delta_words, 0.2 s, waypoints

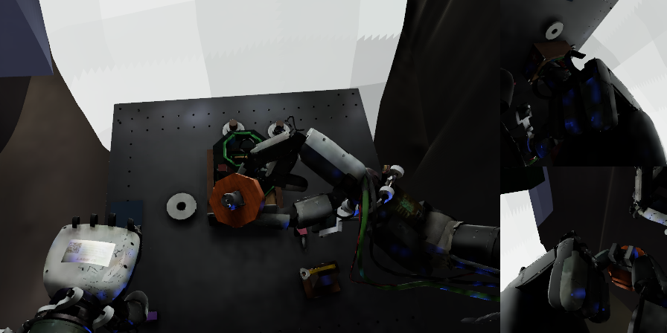R -2 469 229, -76 -42 -50, 40 30 -86, 24, tips 40 95 66, 43 44 72, 23 74 2, 36 73 -13, 47 71 -29. L -153 571 162, 47 85 23, -17 -16 97, 34, tips 34 -102 77, 32 -39 80, 25 -73 17, 41 -70 5, 56 -67 -8. Camera 690, 0 86 50, 100 0 0

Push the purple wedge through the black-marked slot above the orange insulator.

R up 1 cw 1 close 24t500501500i500499500 L right 2 down 33 near 20 tipnear 7 cw 3 tipleft 6 close 2t500500500i500500500
